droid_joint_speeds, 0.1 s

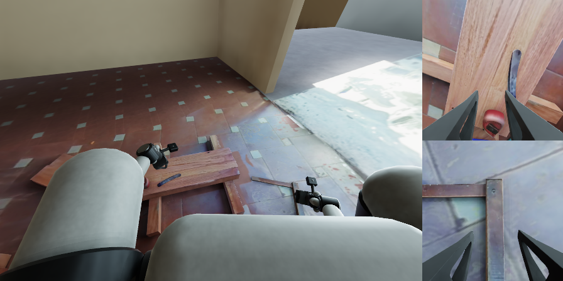R joints 13 24 18 -71 10 27 -17, 403 -452 61, 51 -10 -85, -19 -98 1, 66. L joints 2 35 -5 -102 -41 39 -69, 504 315 206, 19 -11 -98, -82 -56 -10, 39. Torso joints 115. Base. Camera 67 59 849, 69 0 -72, 1 -100 1

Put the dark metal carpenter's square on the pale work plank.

[0.00, 0.00, 0.00, 0.03, 0.00, -0.04, -0.01, 0.27, 0.00, 0.00, 0.00, 0.00, 0.00, 0.00, 0.00, 0.54, 0.000, 0.000, 0.000, 0.00]
